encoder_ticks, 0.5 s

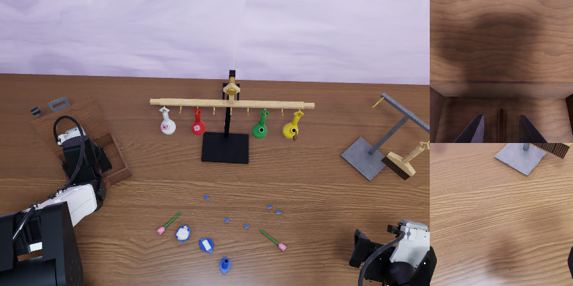R joints -18 24 28 -43 -5 -4, 203 -299 184, 76 -15 -63, -20 -98 0, 96. L joints 13 108 49 19 -13 -9, 440 401 72, 67 39 -63, 50 -86 0, 29. Camera 66 59 849, 47 -1 -88, 1 -100 2
1846,2326,2371,1561,1997,2006,96,2199,3282,2611,2261,1903,1940,29

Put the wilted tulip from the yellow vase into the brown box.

1846,2326,2371,1561,1997,2006,96,2157,3157,2609,2133,1880,1918,36
